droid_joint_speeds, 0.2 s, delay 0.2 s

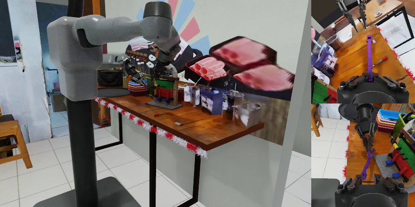R joints 39 15 -76 116 51 -19 -46, 416 -91 224, 15 70 -70, 98 -4 17, 29. L joints 22 -35 18 -105 -13 -2 52, 444 43 164, 15 -84 -53, -85 17 -50, 10. Camera -308 -1114 399, 57 78 -25, 81 -58 1

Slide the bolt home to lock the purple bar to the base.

[-0.16, 0.00, -0.01, 0.28, 0.56, -0.67, 1.04, 0.56, 0.31, 0.01, -0.10, 0.32, 0.60, -1.16, -0.70, 1.00]
